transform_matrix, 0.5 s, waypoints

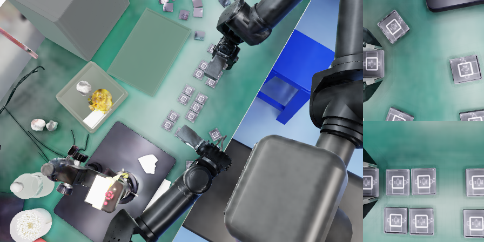R 278 -406 29, 0 0 -100, 100 -5 0, 38. L 163 -56 26, 0 0 -100, -22 -98 0, 38. Camera 225 26 1009, 9 -16 -98, -88 -47 0
right matrix: 0.054 0.999 -0.001 0.278 0.999 -0.054 0.000 -0.406 0.000 -0.001 -1.000 0.029; gripper: 0.038
left matrix: 0.976 -0.218 -0.001 0.163 -0.218 -0.976 0.003 -0.056 -0.002 -0.003 -1.000 0.026; gripper: 0.038

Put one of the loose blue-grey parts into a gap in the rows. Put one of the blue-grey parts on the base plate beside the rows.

right matrix: 0.052 0.999 -0.001 0.279 0.999 -0.052 0.001 -0.404 0.001 -0.001 -1.000 0.018; gripper: 0.031
left matrix: 0.976 -0.218 0.001 0.165 -0.218 -0.976 0.002 -0.058 0.000 -0.002 -1.000 0.020; gripper: 0.031
